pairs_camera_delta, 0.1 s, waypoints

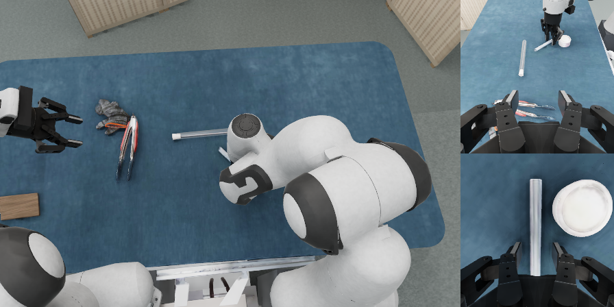R 33 46 1196, -1 34 94, -70 67 -25, 40. L -388 -55 945, 69 16 70, 12 94 -32, 52. Camera 1162, 1 -34 -94

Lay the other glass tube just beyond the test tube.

R: position x=-2 y=-2 z=+6 rotation rx=-0.2 ry=+0.4 rz=+0.3 grip=-40 | L: position x=-1 y=+0 z=+0 rotation rx=-0.1 ry=+0.3 rz=-0.4
